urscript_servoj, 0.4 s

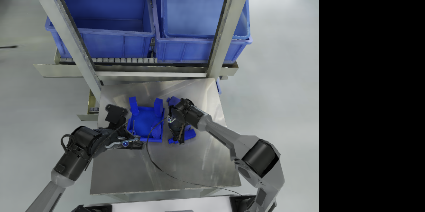R joints 40 110 -86 1 62 119, 316 -34 59, 9 9 -99, 98 17 11, 59. L joints -32 70 -68 -6 65 -6, 239 125 213, 36 -33 -87, 44 89 -15, 27. Camera -7 32 849, 49 -1 -87, -6 -100 -2
servoj([0.7064, 1.9260, -1.4945, 0.0133, 1.0860, 2.0730]) # right
rq_move(79) # right
servoj([-0.5501, 1.2141, -1.1853, -0.0985, 1.1317, -0.1065]) # left
rq_move(176) # left

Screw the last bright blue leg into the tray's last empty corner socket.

servoj([0.7305, 1.9300, -1.4804, -0.0005, 1.1871, 2.0068]) # right
rq_move(75) # right
servoj([-0.5501, 1.2141, -1.1853, -0.1007, 1.1317, -0.1065]) # left
